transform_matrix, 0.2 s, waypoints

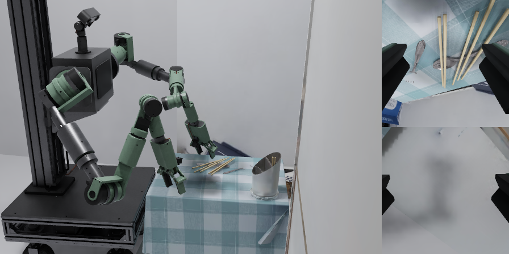R 408 -449 176, 27 1 -96, 61 -78 16, 75. L 484 14 114, 24 36 -90, -83 55 -1, 60. Camera 599 -1777 901, -10 93 -34, 99 10 0
right matrix: 0.745 0.611 0.268 0.408 0.631 -0.775 0.015 -0.449 0.217 0.159 -0.963 0.176; gripper: 0.075
left matrix: -0.495 -0.834 0.245 0.484 -0.751 0.552 0.361 0.014 -0.436 -0.005 -0.900 0.114; gripper: 0.060

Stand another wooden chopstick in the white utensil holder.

right matrix: 0.744 0.611 0.270 0.408 0.631 -0.775 0.015 -0.449 0.219 0.159 -0.963 0.176
left matrix: -0.502 -0.829 0.248 0.482 -0.747 0.560 0.359 0.014 -0.436 -0.004 -0.900 0.102; gripper: 0.061
